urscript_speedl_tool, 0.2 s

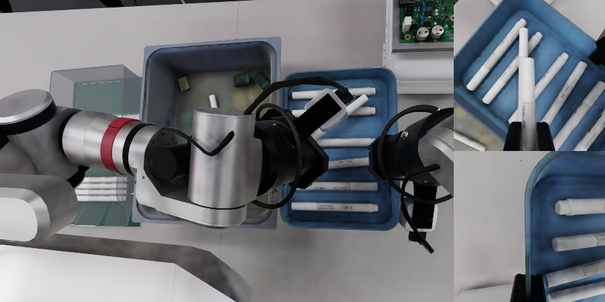R 91 701 80, -23 97 0, -97 -23 2, 2. L -47 643 105, 31 92 25, 62 0 -79, 12. Camera 856, -26 96 15, 97 26 0

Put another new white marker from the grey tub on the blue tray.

speedl(in_tool([0.000, 0.000, 0.000, 0.00, 0.00, 0.00]), a=5) # right
rq_move(255) # right
speedl(in_tool([0.027, 0.101, 0.154, -0.01, 0.02, 0.05]), a=5) # left
rq_move(237) # left
